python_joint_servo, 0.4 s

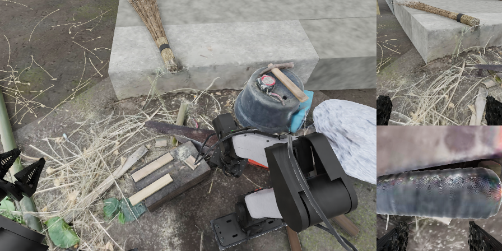R joints 0 74 24 -29 3 46, 190 -224 36, 17 -7 -98, -73 -68 -8, 53. L joints 50 89 55 -57 80 87, 287 294 247, 75 -65 -17, -65 -76 6, 80. Camera -100 7 795, 53 -18 -83, -32 -95 0
right.servo_j([-0.003, 1.291, 0.411, -0.514, 0.057, 0.798])
right.gripper.move(0.053)
left.servo_j([0.877, 1.555, 0.960, -0.992, 1.398, 1.526])
left.gripper.move(0.080)

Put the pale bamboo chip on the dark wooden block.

right.servo_j([-0.013, 1.352, 0.390, -0.424, 0.050, 0.785])
right.gripper.move(0.054)
left.gripper.move(0.082)
